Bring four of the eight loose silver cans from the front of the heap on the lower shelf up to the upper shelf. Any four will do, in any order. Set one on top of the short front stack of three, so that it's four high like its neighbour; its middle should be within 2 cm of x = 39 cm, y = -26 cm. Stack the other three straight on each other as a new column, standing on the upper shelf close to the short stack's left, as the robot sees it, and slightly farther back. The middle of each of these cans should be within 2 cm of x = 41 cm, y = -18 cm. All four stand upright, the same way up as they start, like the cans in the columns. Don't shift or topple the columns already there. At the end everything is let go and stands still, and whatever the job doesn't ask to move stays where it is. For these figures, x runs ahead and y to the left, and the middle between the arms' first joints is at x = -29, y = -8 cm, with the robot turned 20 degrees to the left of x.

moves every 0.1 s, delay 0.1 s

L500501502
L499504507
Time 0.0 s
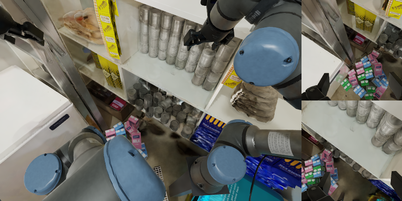C554 R551586375500588548600498504087 L400581369495587549600505502088

L498510515500502500500
L498516523500504500500
L500523531500505500500
L504529538500505500500
L509536545500506499500
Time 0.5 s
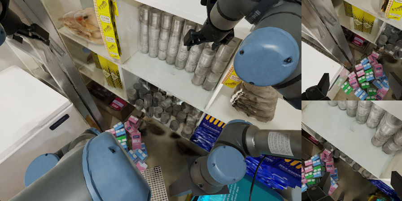C554 R551586375500588548600498504087 L400588380497587549600505497088

L515542549500507499500
L523549552500508499500
L533556553500508500500
L543562552500509500500
L553568548500509500500
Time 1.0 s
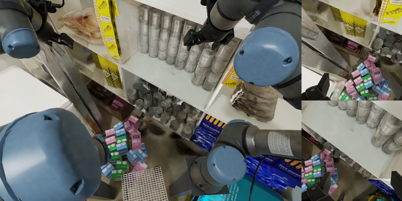C554 R551586375500588548600498504087 L412610403504587550599504485088

L563572542500510499500
L572576534500510499500
L580578524500510499500
L585579512500510499500
L588578501500510499500
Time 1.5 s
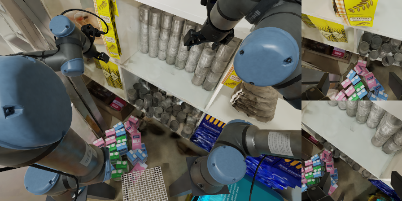C554 R551586375500588548600498504087 L449648416514586548595503468088

L588577489501510499500
L587574478501510499500
L584570467501510499500
L578565460500509499500
L571560453501508498500
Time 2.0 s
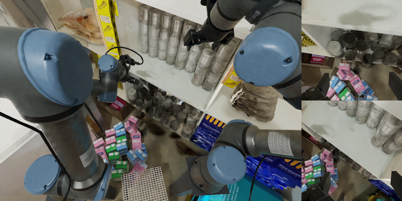C554 R551586375500588548600498504087 L483677405522585547589503455088

L562554449500508498500
L554547447501508498500
L545540449500507499500
L537534453501506499500
L529528458500505499500
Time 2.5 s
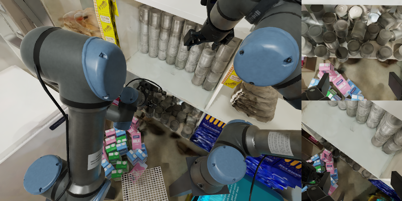C554 R551586375500588548600498504087 L508698380530584545583501444088

L522522465500504499500
L515515473
L509509484500502500500
L503504493
L500501498
